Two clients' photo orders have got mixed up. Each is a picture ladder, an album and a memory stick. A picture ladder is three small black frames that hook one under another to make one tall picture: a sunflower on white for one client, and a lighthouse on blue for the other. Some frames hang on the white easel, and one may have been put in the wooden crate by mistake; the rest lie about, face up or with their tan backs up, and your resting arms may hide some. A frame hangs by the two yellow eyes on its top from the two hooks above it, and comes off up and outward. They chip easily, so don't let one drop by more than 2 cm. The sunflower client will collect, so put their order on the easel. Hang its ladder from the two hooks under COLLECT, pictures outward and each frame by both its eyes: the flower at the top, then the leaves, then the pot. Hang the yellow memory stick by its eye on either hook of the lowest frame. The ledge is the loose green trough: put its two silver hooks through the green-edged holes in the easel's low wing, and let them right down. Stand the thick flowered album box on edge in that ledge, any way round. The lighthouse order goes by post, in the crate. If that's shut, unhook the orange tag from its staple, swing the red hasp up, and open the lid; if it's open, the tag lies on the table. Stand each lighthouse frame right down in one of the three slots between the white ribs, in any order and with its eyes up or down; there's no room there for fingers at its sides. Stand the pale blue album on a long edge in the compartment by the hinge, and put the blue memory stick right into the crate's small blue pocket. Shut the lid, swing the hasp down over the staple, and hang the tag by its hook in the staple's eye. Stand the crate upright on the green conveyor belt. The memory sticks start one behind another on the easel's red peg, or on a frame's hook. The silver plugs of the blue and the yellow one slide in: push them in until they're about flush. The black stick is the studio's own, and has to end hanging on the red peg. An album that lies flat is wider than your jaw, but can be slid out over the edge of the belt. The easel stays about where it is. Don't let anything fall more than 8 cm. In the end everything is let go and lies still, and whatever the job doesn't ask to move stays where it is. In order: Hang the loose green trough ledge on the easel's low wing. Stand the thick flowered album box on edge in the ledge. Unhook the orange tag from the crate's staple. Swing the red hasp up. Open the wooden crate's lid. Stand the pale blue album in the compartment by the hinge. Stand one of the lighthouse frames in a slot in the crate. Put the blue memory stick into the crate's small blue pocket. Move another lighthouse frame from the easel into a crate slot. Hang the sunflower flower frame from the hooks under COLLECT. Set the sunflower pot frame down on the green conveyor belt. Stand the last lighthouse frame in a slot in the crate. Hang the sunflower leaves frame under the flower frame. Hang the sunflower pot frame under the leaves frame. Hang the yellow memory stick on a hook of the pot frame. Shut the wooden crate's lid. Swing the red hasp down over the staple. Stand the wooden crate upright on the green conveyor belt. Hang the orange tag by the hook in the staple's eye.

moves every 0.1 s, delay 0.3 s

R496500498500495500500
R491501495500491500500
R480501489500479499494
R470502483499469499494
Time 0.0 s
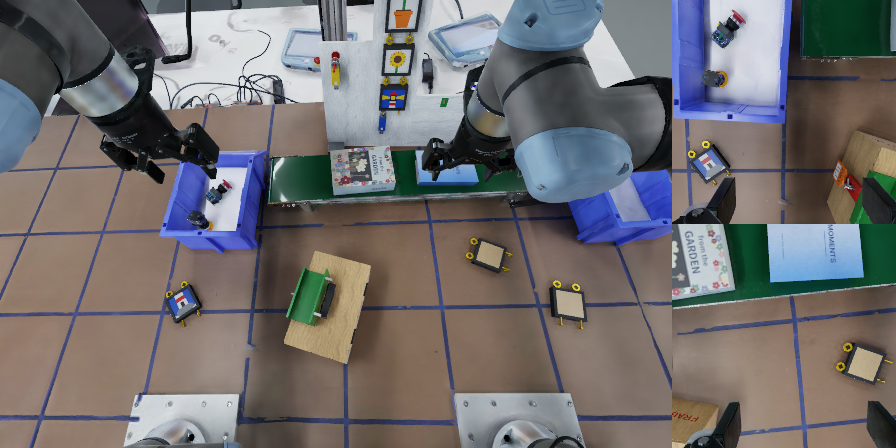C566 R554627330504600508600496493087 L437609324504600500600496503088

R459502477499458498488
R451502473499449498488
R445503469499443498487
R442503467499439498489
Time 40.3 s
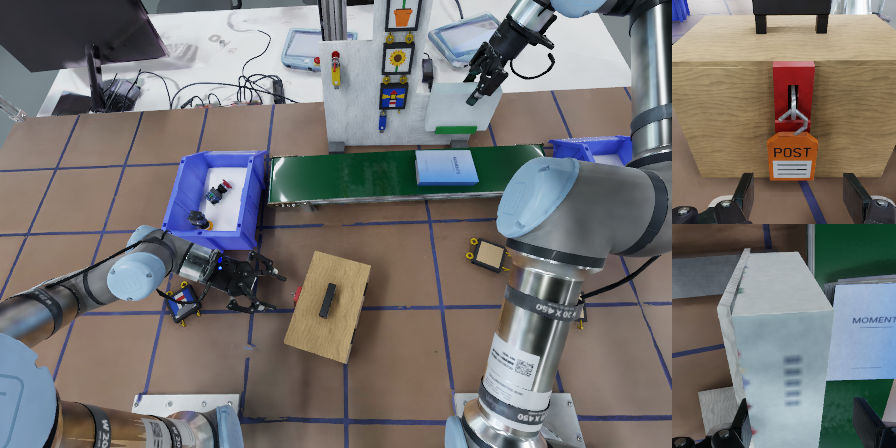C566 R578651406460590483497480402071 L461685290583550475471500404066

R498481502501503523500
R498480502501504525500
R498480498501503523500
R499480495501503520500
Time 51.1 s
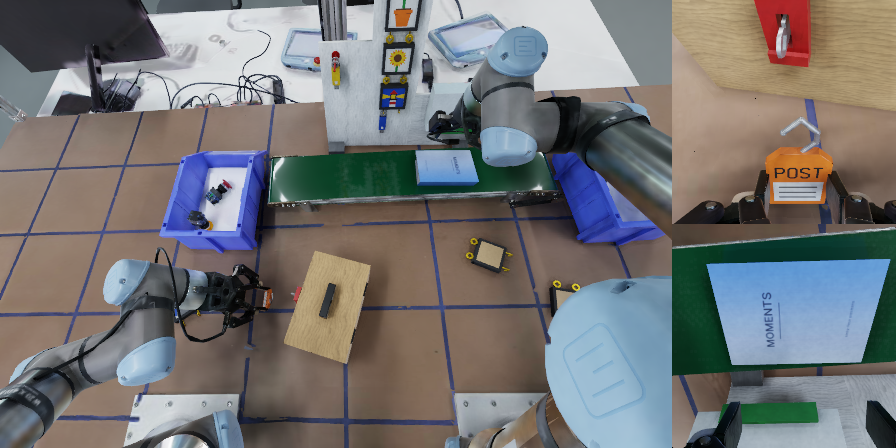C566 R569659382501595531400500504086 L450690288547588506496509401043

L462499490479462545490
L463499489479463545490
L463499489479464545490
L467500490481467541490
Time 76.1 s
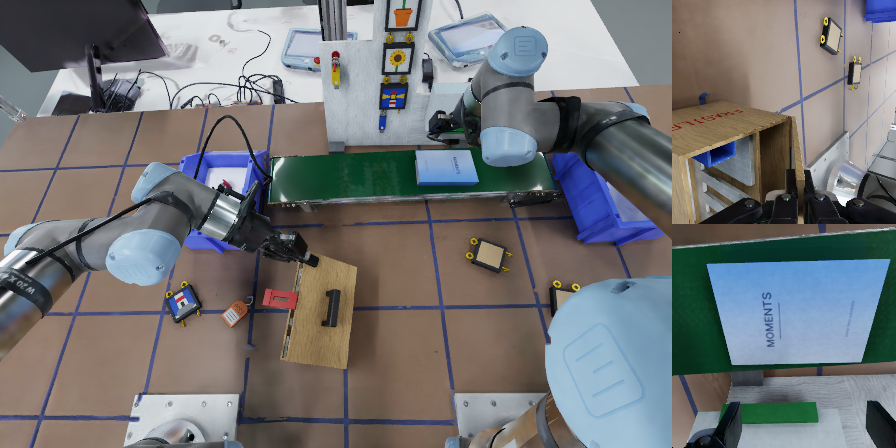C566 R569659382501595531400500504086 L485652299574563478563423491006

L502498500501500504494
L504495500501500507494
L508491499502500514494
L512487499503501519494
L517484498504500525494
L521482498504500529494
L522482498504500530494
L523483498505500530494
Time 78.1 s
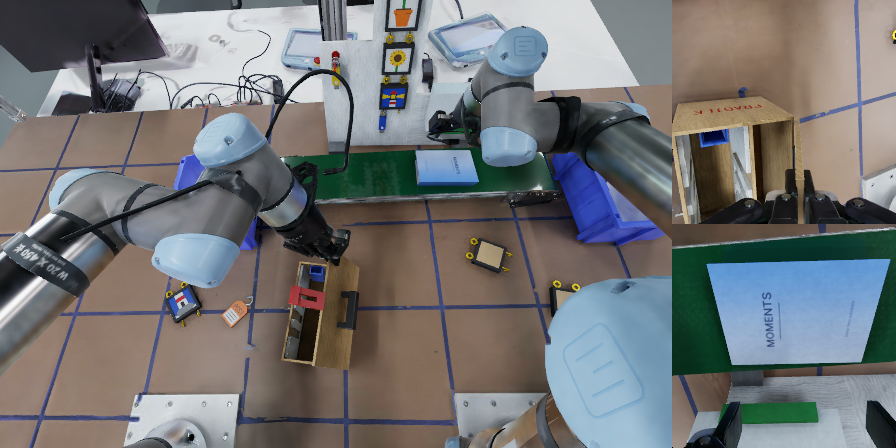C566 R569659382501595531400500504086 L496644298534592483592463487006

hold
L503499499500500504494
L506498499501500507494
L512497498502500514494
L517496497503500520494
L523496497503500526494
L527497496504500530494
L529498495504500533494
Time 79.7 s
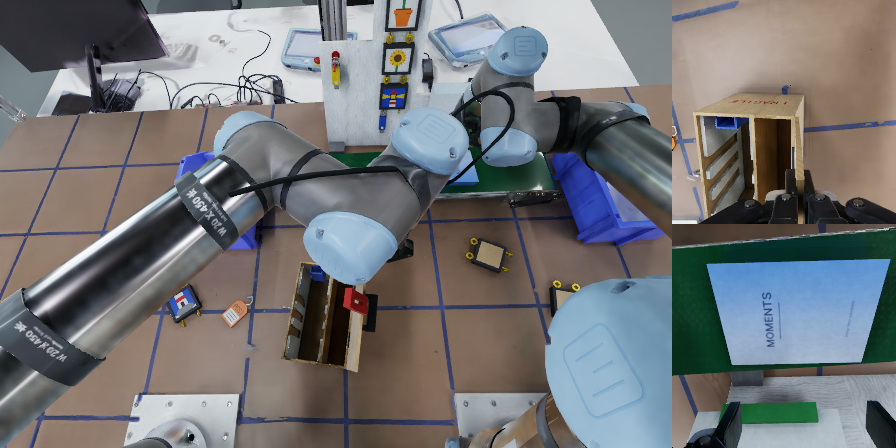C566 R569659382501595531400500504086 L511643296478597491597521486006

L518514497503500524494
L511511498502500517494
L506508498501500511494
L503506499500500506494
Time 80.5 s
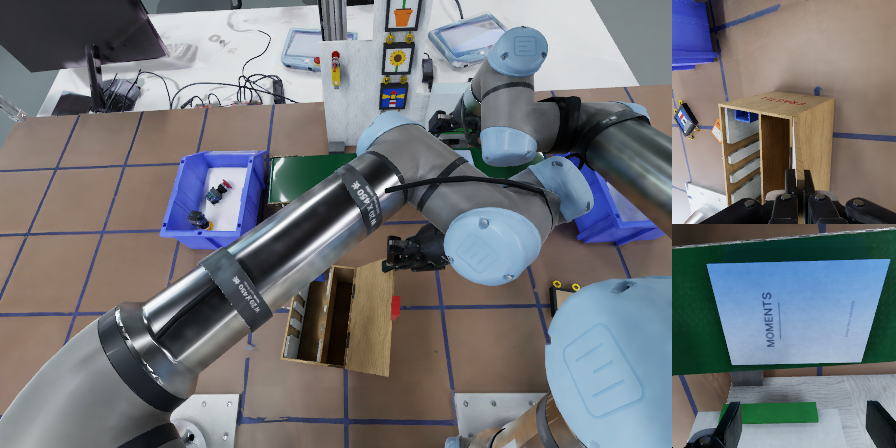C566 R569659382501595531400500504086 L520647295444583496583555489006

hold
hold
hold
hold
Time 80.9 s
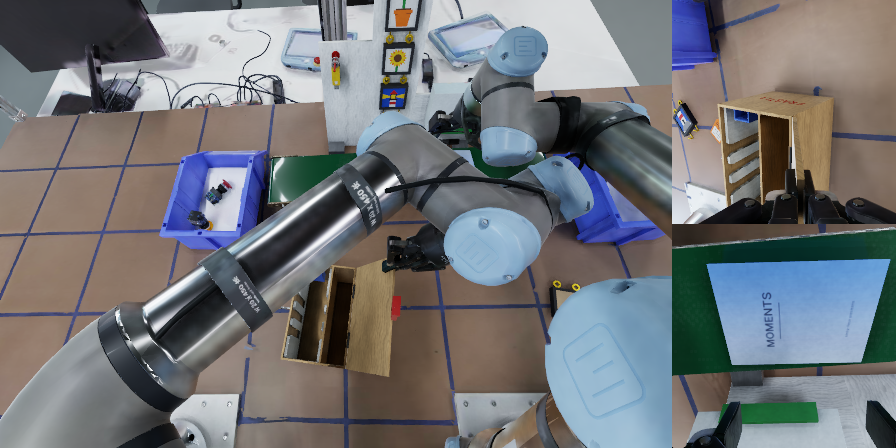C566 R569659382501595531400500504086 L520647295445583496583555489006

hold
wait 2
L500500500500500501528
L500500500500500501528
L500500500500500501528
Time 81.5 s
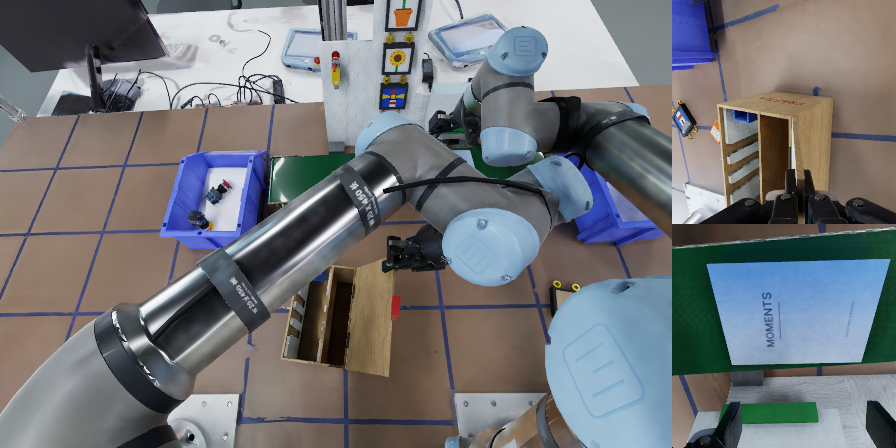C566 R569659382501595531400500504086 L520647295445583496583554489006

L501500500500500501528
L501501500500500500516
hold
L505495500499500495500
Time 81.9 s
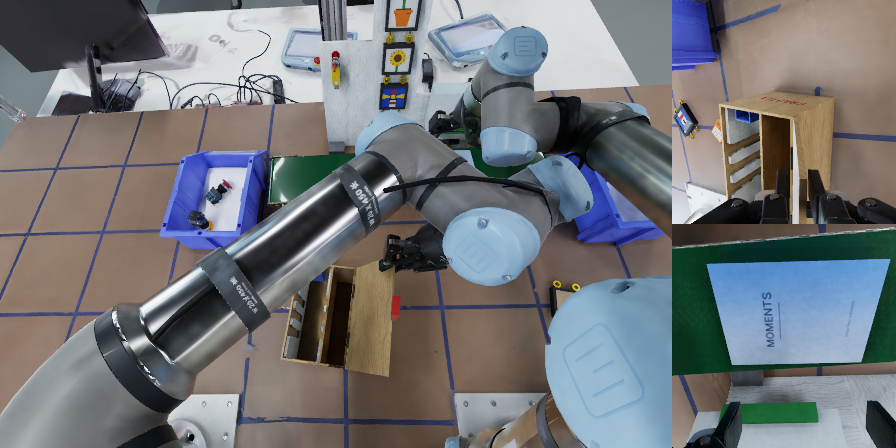C566 R569659382501595531400500504086 L520647295445583496583555489025

L509489501499500491500
L515481501498500484500
L518473502498500479500
L510474501498499480500
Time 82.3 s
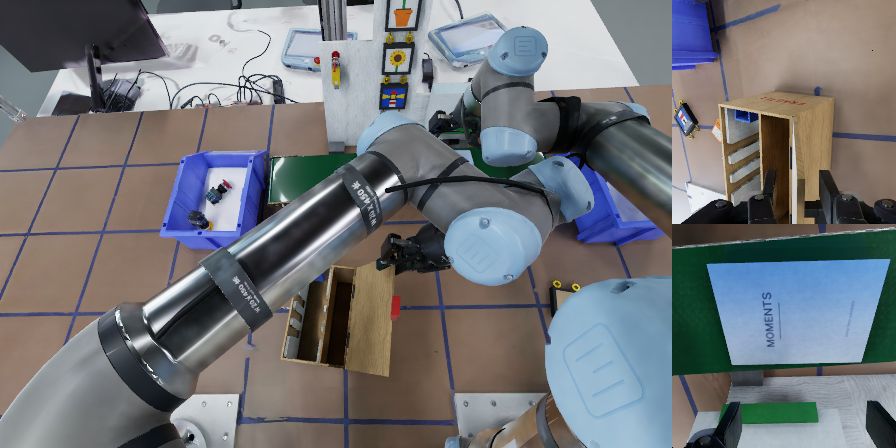C566 R569659382501595531400500504086 L520647295445583496583554489034

L500478500499497482500
L478483499500494486500
L459488498502491488500
L435491497503487489500
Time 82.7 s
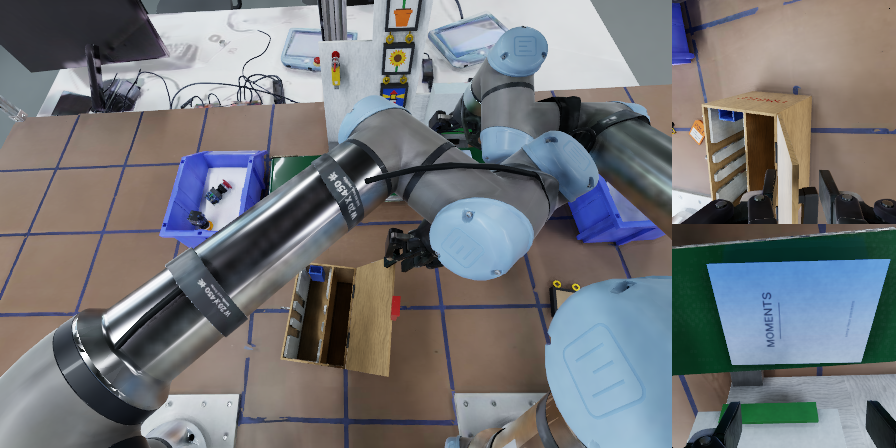C566 R569659382501595531400500504086 L524642295457590494590542488034

L417493496504484489500
L404494494504481489500
L396495493504480488500
L391497492504479488500
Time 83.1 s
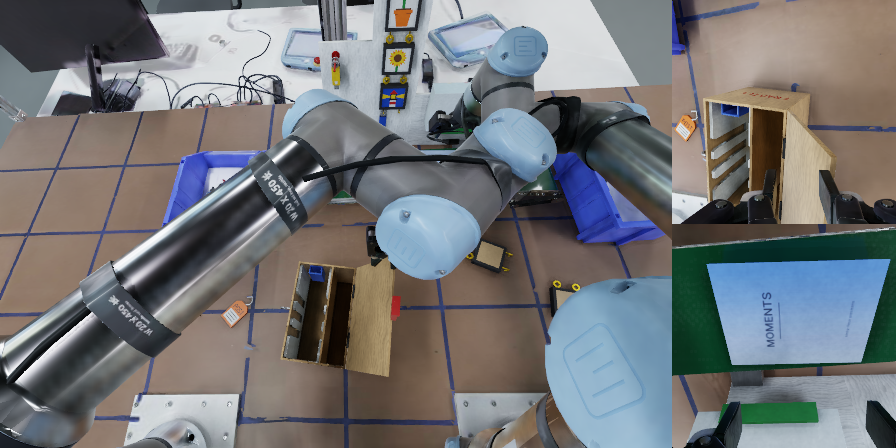C566 R569659382501595531400500504086 L516638295468594492595532495034

L390500492504479488500
L389505492504479489500
L389510492503480490500
L390517492503481490500
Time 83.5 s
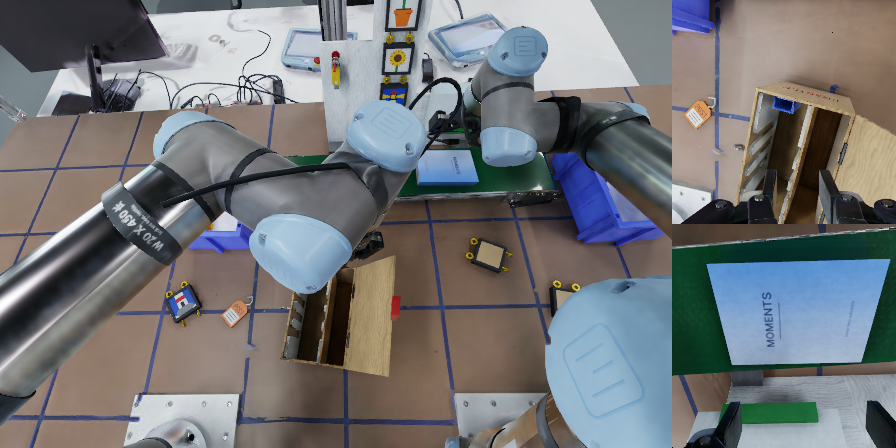C566 R569659382501595531400500504086 L491637294478597491597523511034

L391522492502482491500
L393529492501483491500
L395534492500484492500
L397540492499486493509
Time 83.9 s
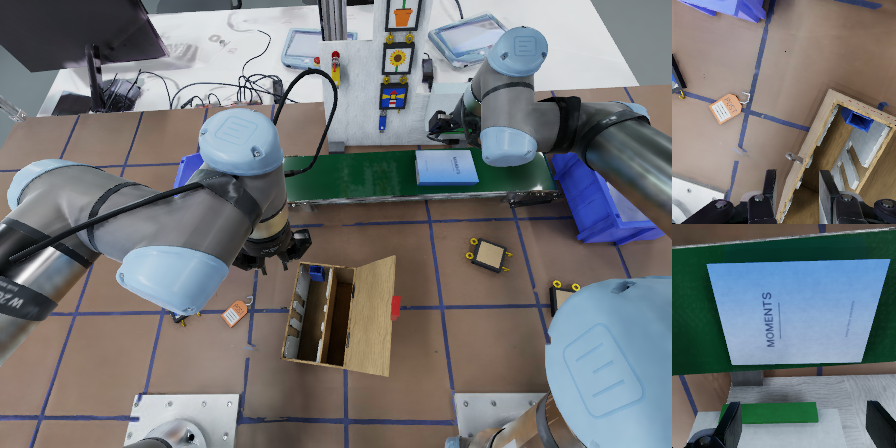C566 R569659382501595531400500504086 L465639293488599490595514528034

L398544492499487493509
L399548492499488494528
L400550492498488494528
L402551492498488494538
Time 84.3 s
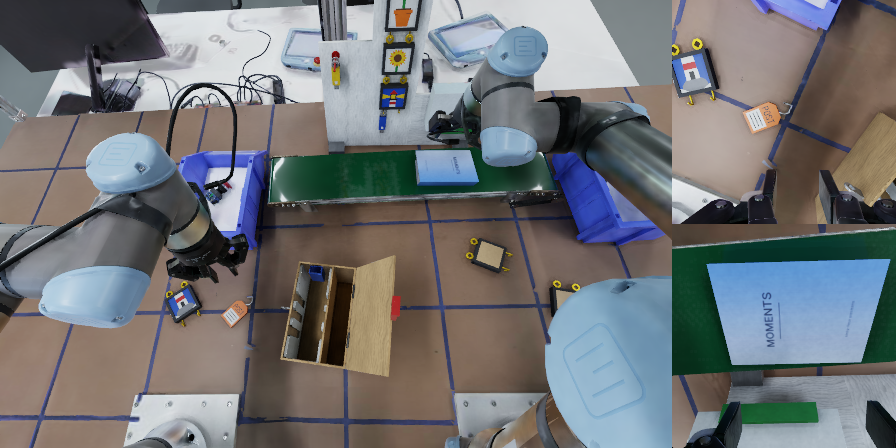C566 R569659382501595531400500504086 L439646292496599489591508540034

L403552492498489494537
L413548492498490495530
L422545493498491495525
L442545492499493497512
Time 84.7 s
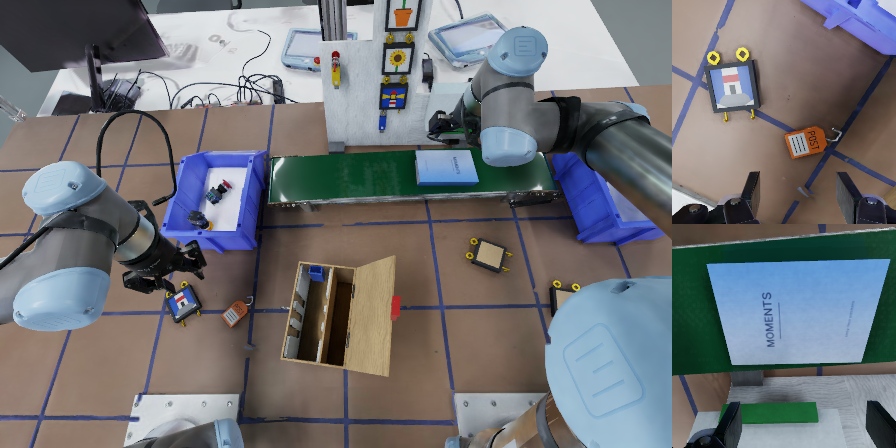C566 R569659382501595531400500504086 L415658292503599487587504549060

L459547492499495497507
L476545492500497498500
L488542493
L495530495
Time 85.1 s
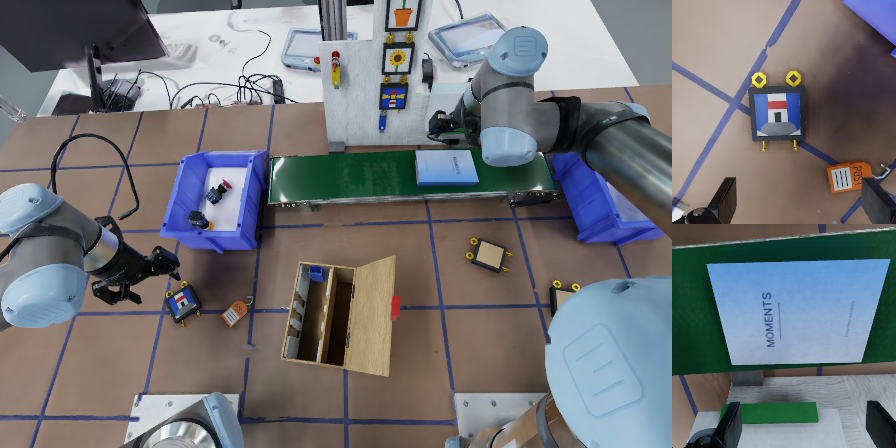C566 R569659382501595531400500504086 L396669290507599486583502556087

L498520496
L500511498
L500506498
L500503499
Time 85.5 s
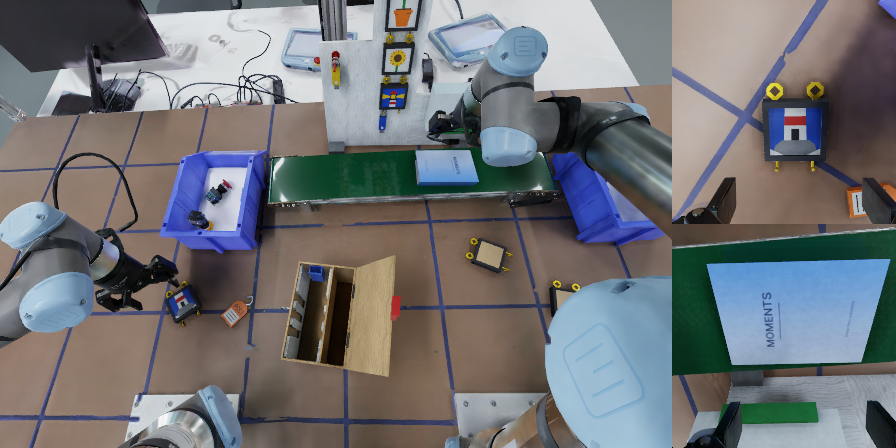C566 R569659382501595531400500504086 L391678289509599486582501557087

hold
hold
hold
hold
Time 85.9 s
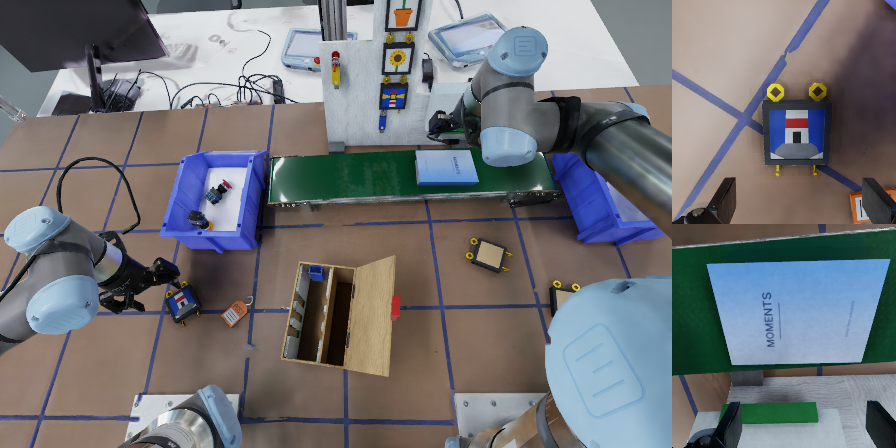C566 R569659382501595531400500504086 L391681289509599486582501557087

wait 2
R500507503
R500514507
R501530514
R501544521
R501555527
R501562530
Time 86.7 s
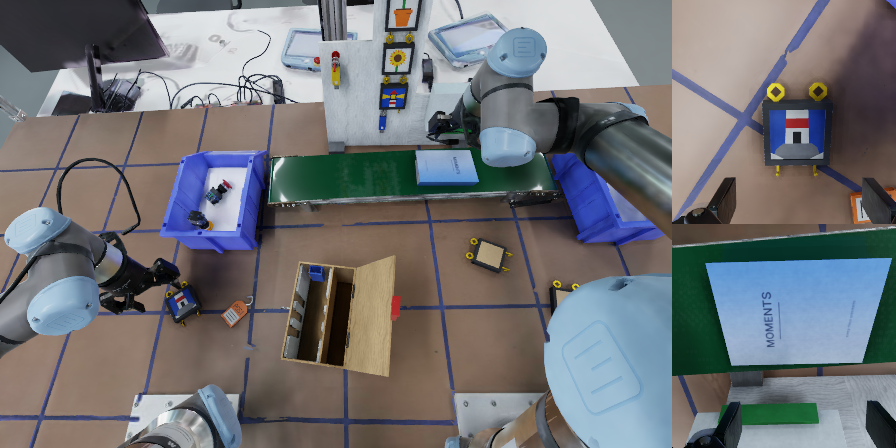C566 R569660382501595531400500504086 L391681288509599486582500557087

R500561528
R500557525
R500547518
R500539513
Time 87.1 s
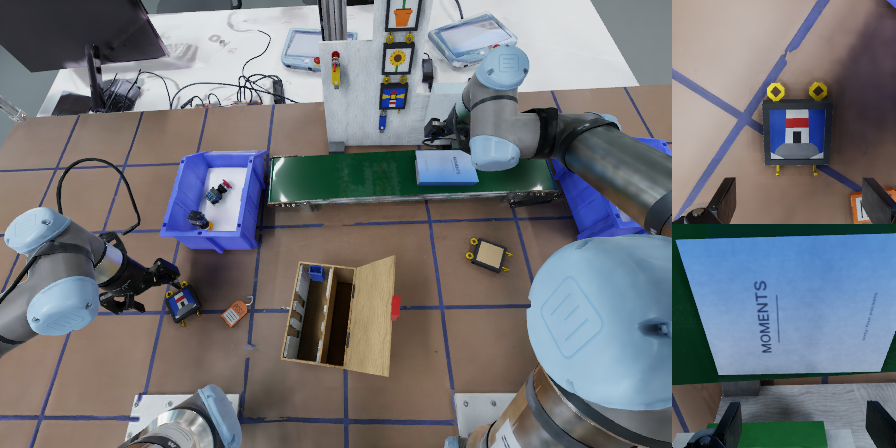C566 R569672388501595531400500504086 L391681288509599486582500557087

R500526501
R500517491
R500509482
R500506475
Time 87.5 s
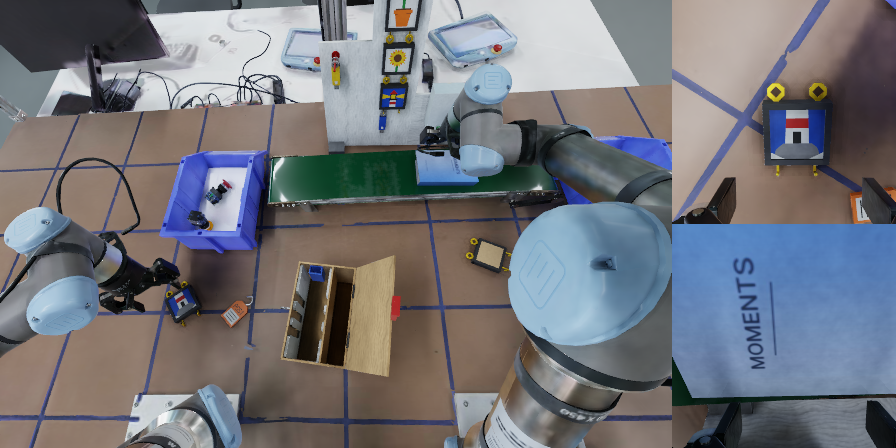C566 R569684393501595531400500504086 L391681288509599486582500557087

R501501471
R501500470
R501500472
R501500475
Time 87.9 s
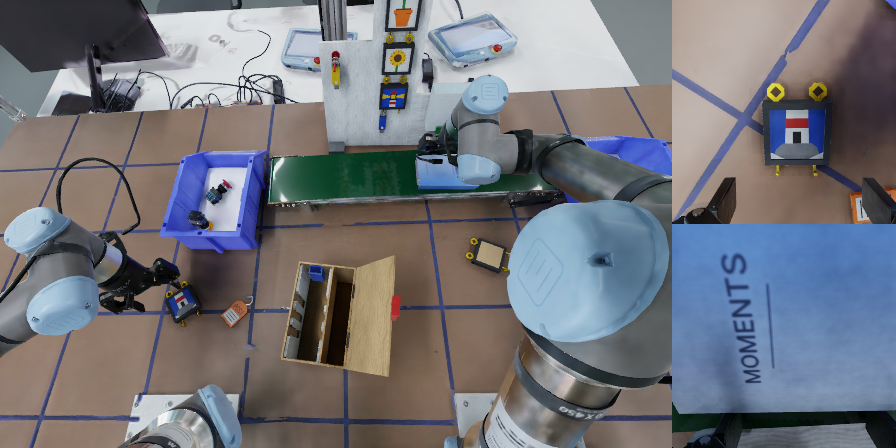C566 R569687390501595531400500504086 L391681288509599486582500557087

R501492483
R501484490
R500470496501501501500
R500458499501502502500
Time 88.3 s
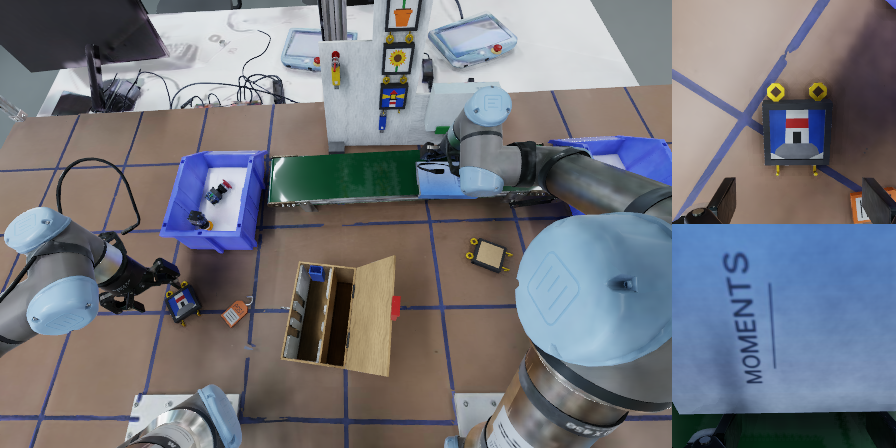C566 R569687383501595531400500504086 L391681288509599486582501557087

R499455491504507507500
R499454483508512512500
R498458467513520519500
R498462453517527525500
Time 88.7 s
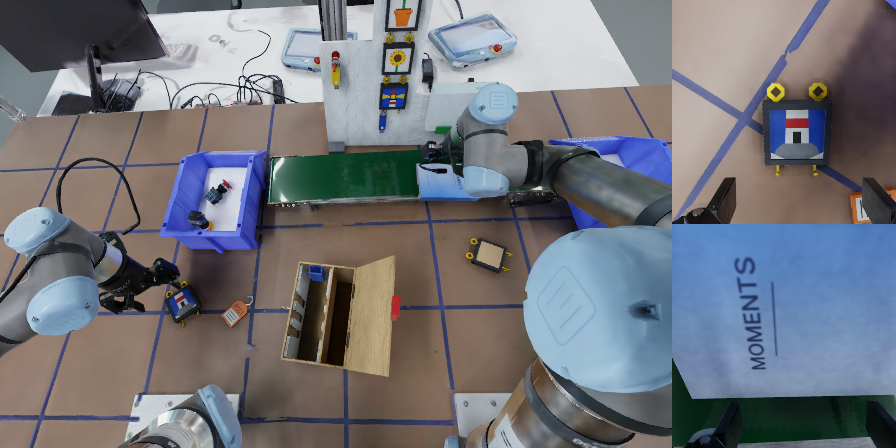C566 R569682381501595531400499505086 L391681288509599486582501557087

R498462442520533530500
R497462434522537534500
R497465431523539536500
R497468429524540537500
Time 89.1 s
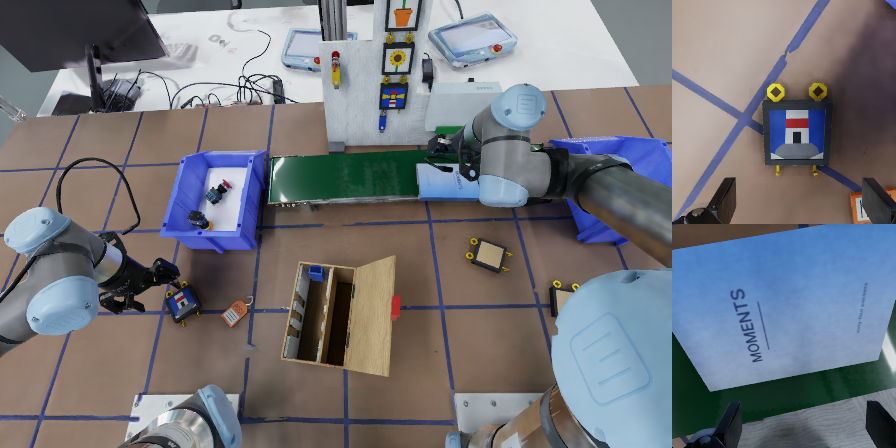C566 R569671375493591541403485518086 L391681288509599486582501557087

R498478433525540538500
R498488437525541538500
R498504444525541538500
R499517450525541538500
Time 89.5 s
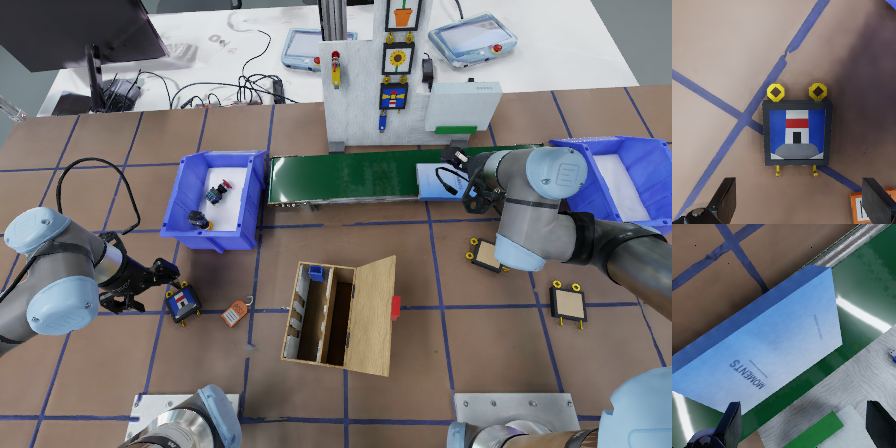C566 R568663359486578561422453541086 L391681288509599486582501557087

R499528457524539537490
R500535462524537535490
R499535469521532531488
R500533475518528527490
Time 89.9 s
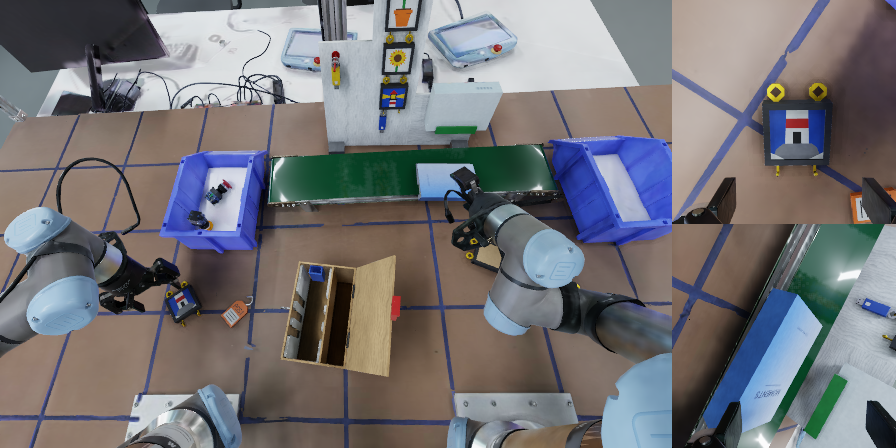C566 R568663346489559580456425549086 L391681288509599486582501557087

R500527487513520520495
R500521499509513513500
R500514504505507507500
R500508505503504504500
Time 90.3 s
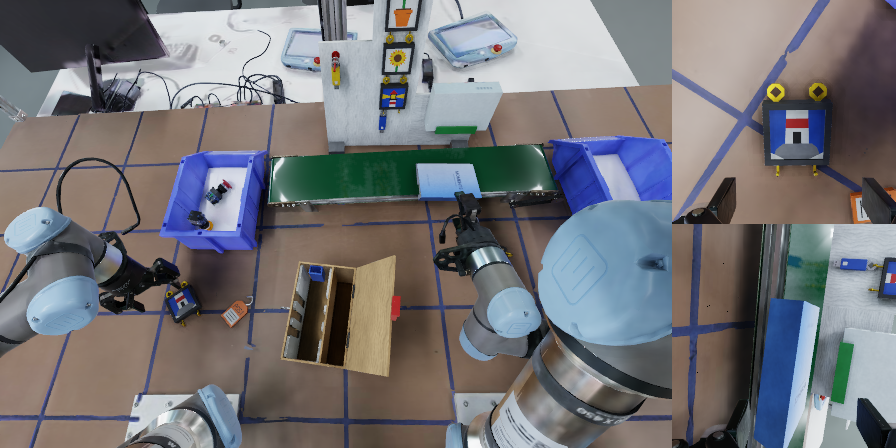C566 R568671339500543590489410542075 L391681288509599486582501557087

R500504504
R500502502
hold
hold
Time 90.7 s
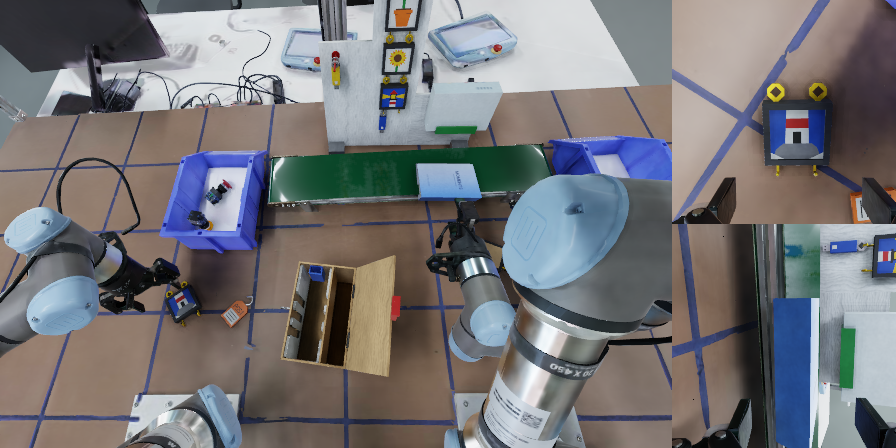C566 R568675339504537593500407537074 L391681288509599486582501557087

hold
hold
hold
hold
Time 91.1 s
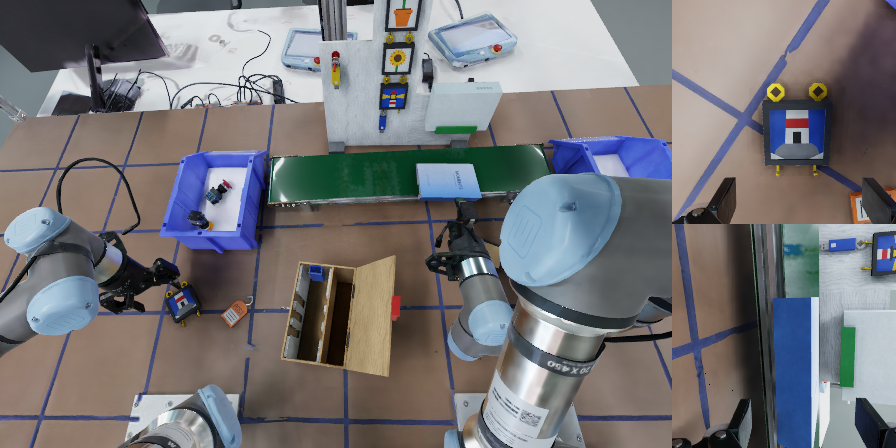C566 R568675340505537593501407537074 L391681288509599486582501557087

R499503508
R499506516
R499511526
R499514533500500499500
R499514534
R500514533
R500511527
R500509522
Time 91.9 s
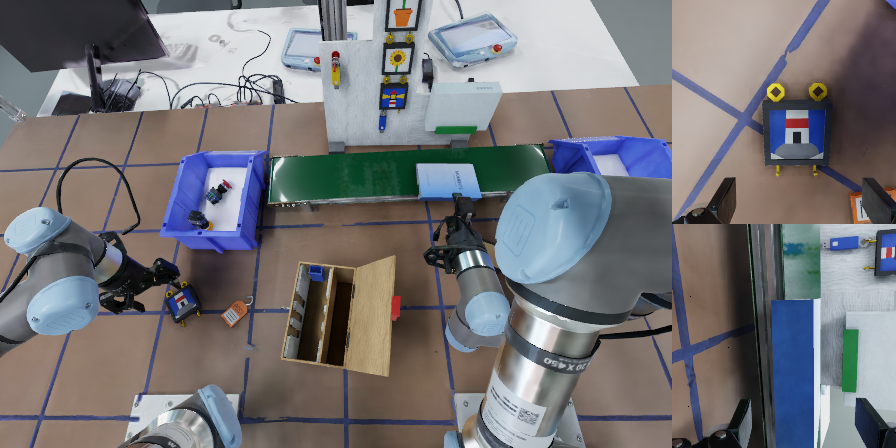C566 R568677345505537593501407537074 L391681288509599486582501557087

R500506515
R500504509
R500502505500500500460
R500502502500500500460
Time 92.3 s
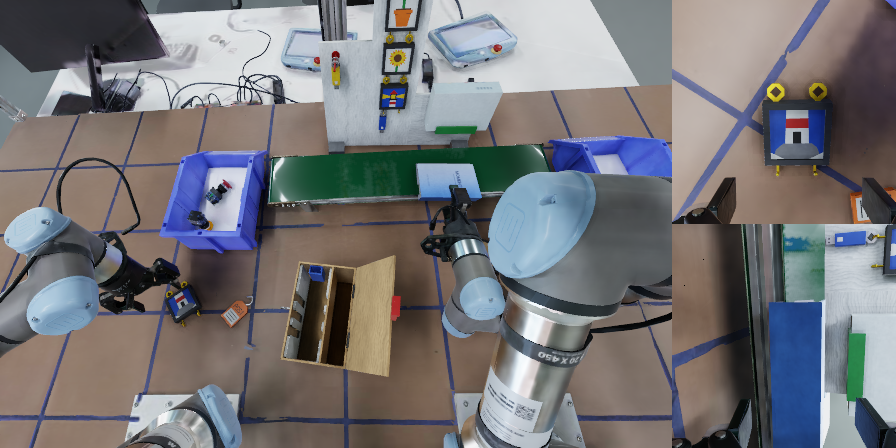C566 R568680352505537593501407537074 L391681288509599486582501557087

R500501501500500500460
hold
R500500500500500500464
R500500500500500500479
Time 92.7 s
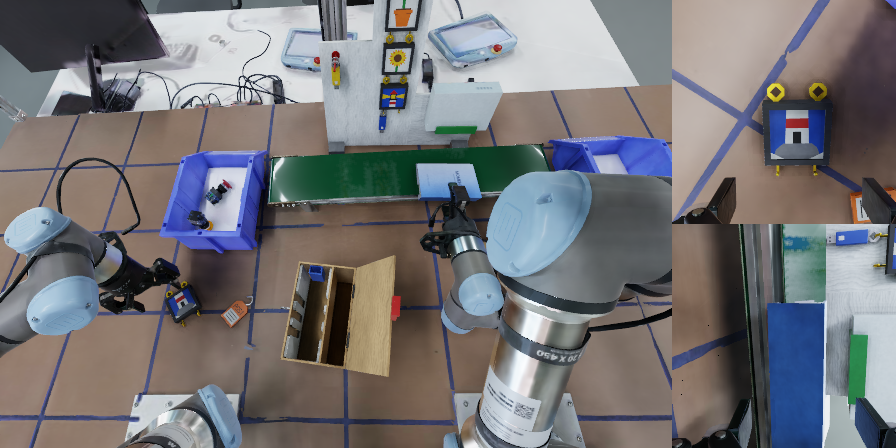C566 R568681354505537593501407537068 L391681288509599486582501557087

R500500500500500500488
R500500500500500500488
R500500500500500500488
hold
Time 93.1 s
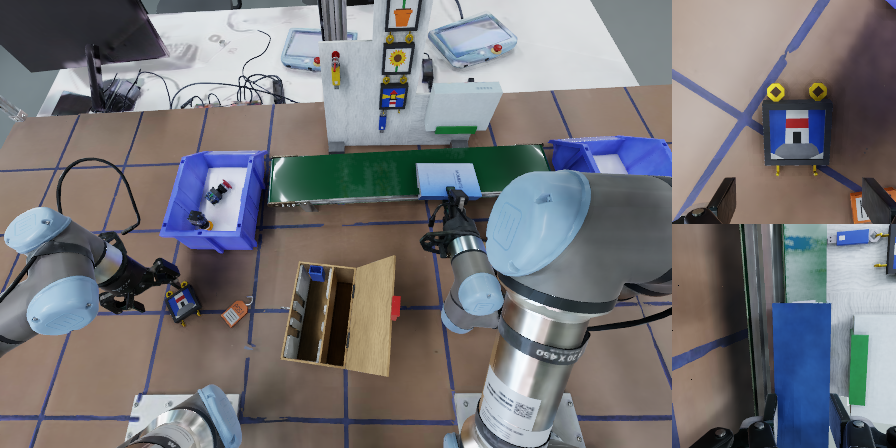C566 R568681354505537593501407537038 L391681288509599486582501557087

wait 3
R500492498
R500484497
R500470495
R500458493
R501456493
R501457493
R501468494
R501479496
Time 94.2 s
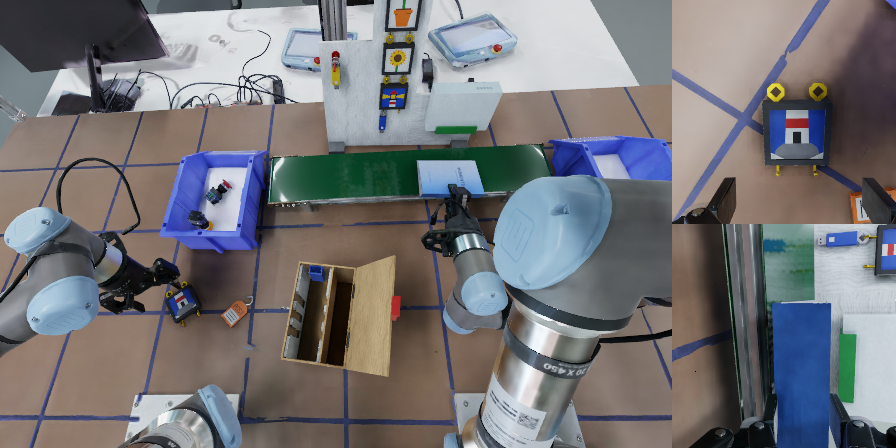C566 R568675353505537593501407537038 L391681288509599486582501557087

R500488497
R500494499
R500497499
R500498500
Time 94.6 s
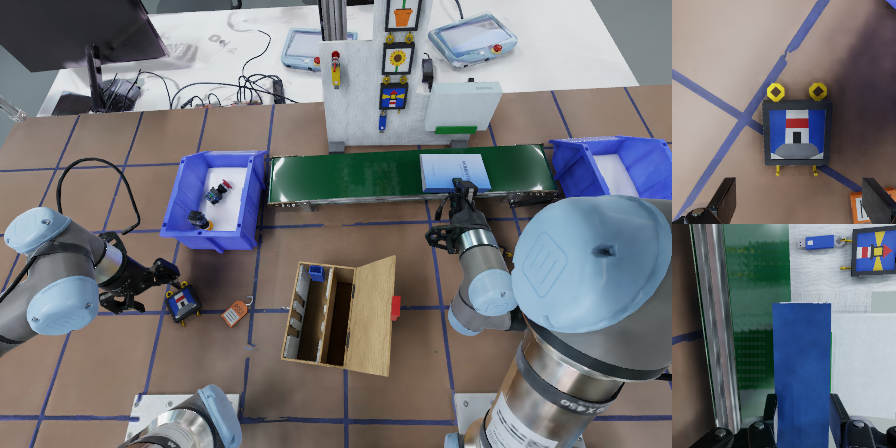C566 R568667351505537593501407537038 L391681288509599486582501557087

hold
hold
hold
hold
